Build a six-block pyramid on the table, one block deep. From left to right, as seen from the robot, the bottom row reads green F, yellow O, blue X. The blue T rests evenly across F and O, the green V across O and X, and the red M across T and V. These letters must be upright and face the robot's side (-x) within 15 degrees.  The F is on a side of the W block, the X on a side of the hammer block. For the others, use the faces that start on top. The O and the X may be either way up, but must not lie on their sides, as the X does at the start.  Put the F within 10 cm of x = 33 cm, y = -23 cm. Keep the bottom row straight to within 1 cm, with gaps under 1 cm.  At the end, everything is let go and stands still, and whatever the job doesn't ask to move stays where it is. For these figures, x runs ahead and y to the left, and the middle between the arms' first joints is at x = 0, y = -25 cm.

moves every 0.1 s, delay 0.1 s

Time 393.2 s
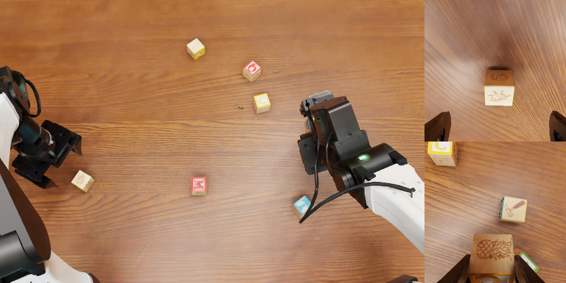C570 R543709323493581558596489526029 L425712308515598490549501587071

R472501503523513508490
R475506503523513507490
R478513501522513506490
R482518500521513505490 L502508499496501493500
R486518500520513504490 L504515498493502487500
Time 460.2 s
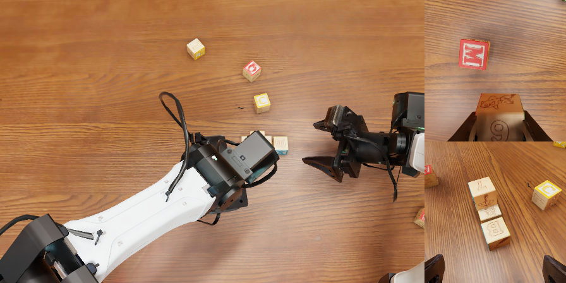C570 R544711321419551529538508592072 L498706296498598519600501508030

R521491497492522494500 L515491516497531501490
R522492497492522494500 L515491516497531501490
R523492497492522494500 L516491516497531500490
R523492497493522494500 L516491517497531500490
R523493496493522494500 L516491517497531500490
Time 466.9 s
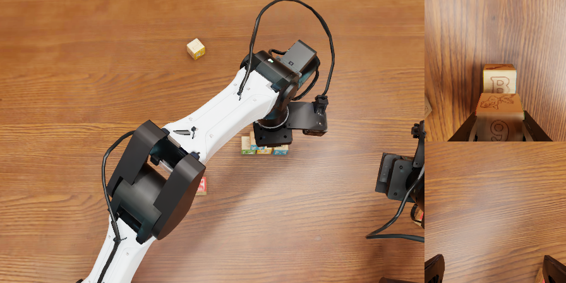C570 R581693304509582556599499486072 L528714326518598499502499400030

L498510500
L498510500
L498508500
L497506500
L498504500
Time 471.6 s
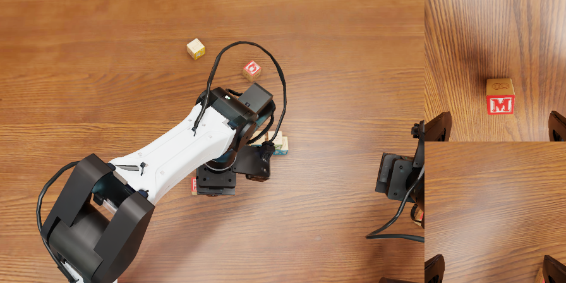C570 R581693304509582556599499486072 L496712304488599496502496400070

L488499499503500502500
L488499499504500502500
L490498500504500502500
L492496501503500502500
L493495502503500501500
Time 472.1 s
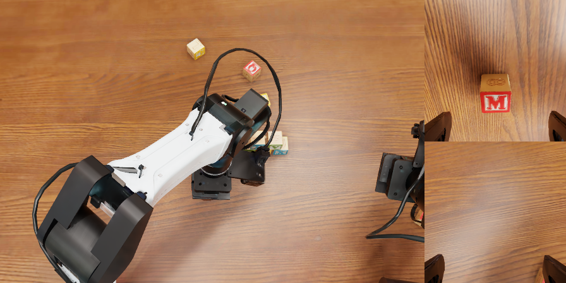C570 R581693304509582556599499486072 L494713303486599497502497400070

L494495502
L494495502
L494495502
L495496502
L497498501
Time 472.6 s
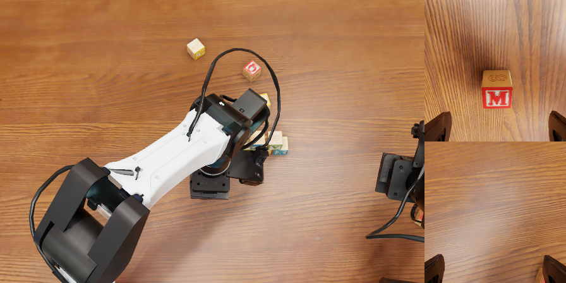C570 R581693304509582556599499486072 L493712304486599499502499400070

hold
hold
hold
hold
L500510500500500501500
L500518499500499502500
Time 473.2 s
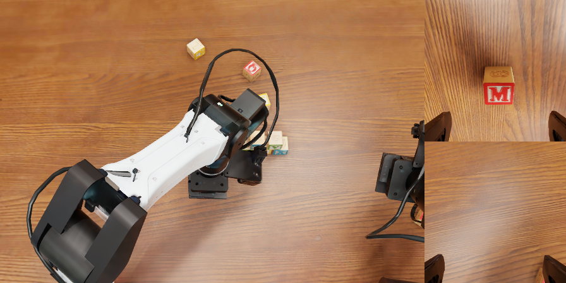C570 R581693304509582556599499486072 L492712304486599500502500400070

L498518498499499503500
L498520496498499504500
L498522497497499504500
L497523496497499504500
L497522495497499504500
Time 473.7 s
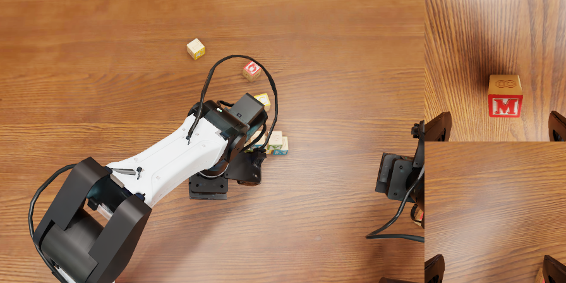C570 R581693304509582556599499486072 L492717305485599502502502400070

L498517495497499504500
L498517496497499503500
L497518496497498503500
L497519496496498503500
L496518496496498503500
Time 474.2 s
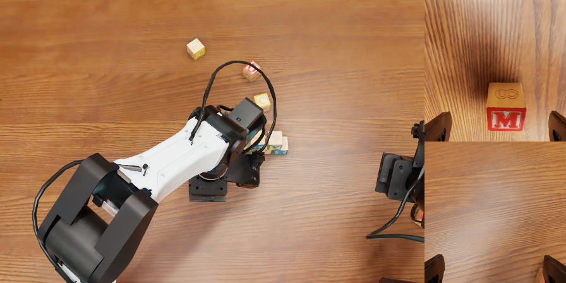C570 R581693304509582556599499486072 L492721305484599502502502400070

L497515496497498503500
L497512496497498503500
L497511496497498503500
L498511497497498502500
L498511496497498502500
L498511496497498503500
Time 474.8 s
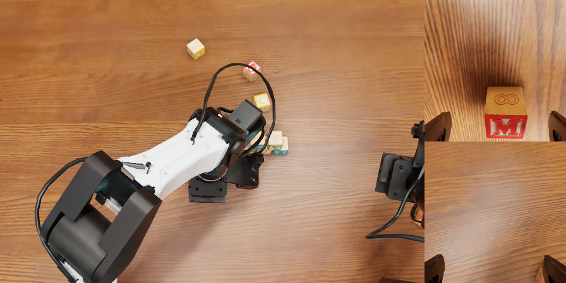C570 R581693304509582556599499486072 L491722305484599502502502400070

L498509496497499502500
L499504498
hold
hold
hold
L500500500500500500460
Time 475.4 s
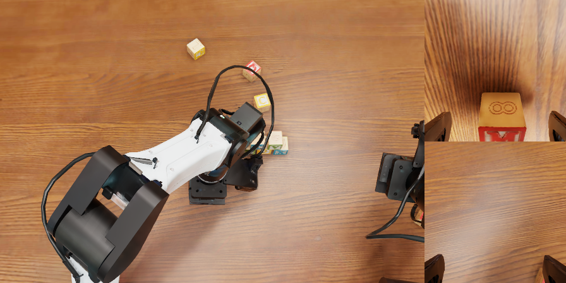C570 R581693304509582556599499486072 L491724304482598499503500400070

L500500500500500500460
L500500500500500500466
L500500500500500500484
L500500500500500500486
L500500500500500500487
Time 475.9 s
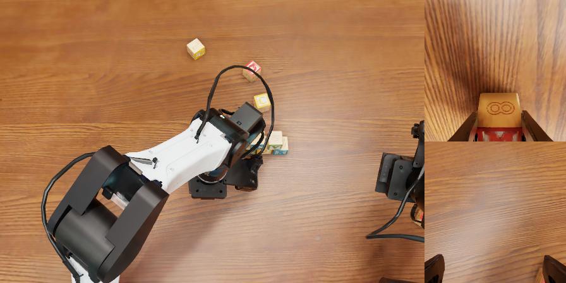C570 R581693304509582556599499486072 L491724304482598499503500400030

L500500500500500500487
L500491500
L500482500
L506477501504495496490
L515473507511490490490
L519471508516485486490
L519472505517482485490
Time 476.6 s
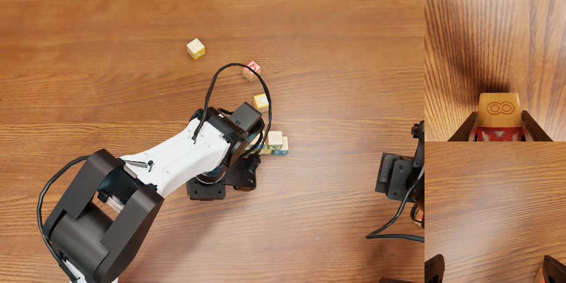C570 R581693304509582556599499486072 L491719305487599505513507401030

L518477498515480485490
L519480497514480485490
L519480497514479485490
L519480498514479485490
L518480498514479485490
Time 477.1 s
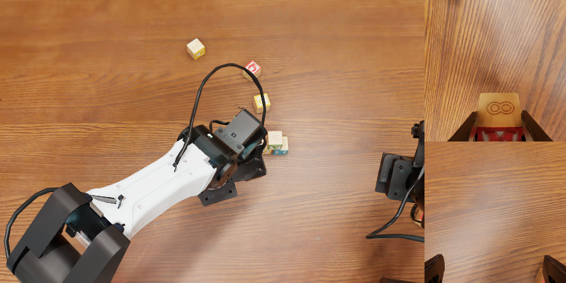C570 R581693304509582556599499486072 L497714304500598519536518409030

L517480499514478485490
L517481500515478486490
L517481501515477486490
L516482501515477486490
L515482502516477486490
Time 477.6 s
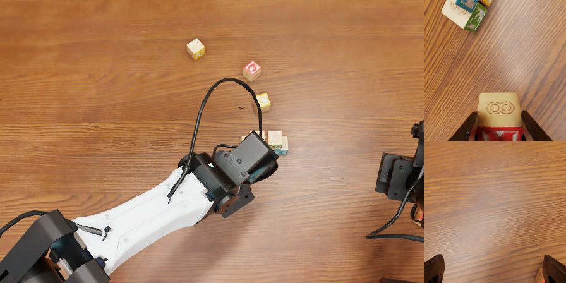C570 R581693304509582556599499486072 L505711303509593536561524424030

L514481502516477486490
L514481503517476485490
L514481503517476485490
L513481503517476485490
L513481504517476485490
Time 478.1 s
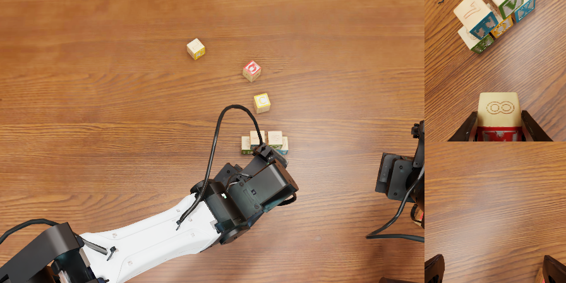C570 R581693304509582556599499486072 L512708302512583555581523447030

L512483504517476485490
L512487504517476486490
L512489504517476486490
L512488504516477487490
L512484506516479486490
